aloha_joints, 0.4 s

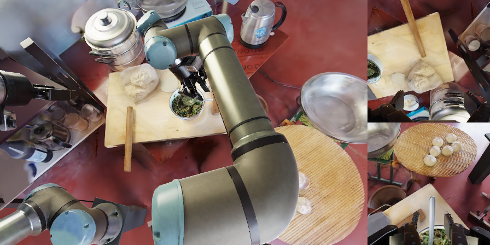R joints 117 -56 61 -72 -113 -39, 542 -5 207, -18 -52 -84, -95 32 0, 40. L joints 73 -127 113 -103 -82 -14, 370 370 410, 47 1 -88, 0 100 2, 87. Camera 181 -90 852, 34 19 -92, 22 -97 -12
[1.271, -2.213, 1.967, -1.798, -1.427, -0.250, 1.00, 2.034, -0.969, 1.072, -1.256, -1.972, -0.685, 0.46]

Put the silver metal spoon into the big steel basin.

[1.271, -2.213, 1.967, -1.798, -1.427, -0.250, 1.00, 2.019, -0.997, 1.170, -1.336, -1.977, -0.703, 0.46]
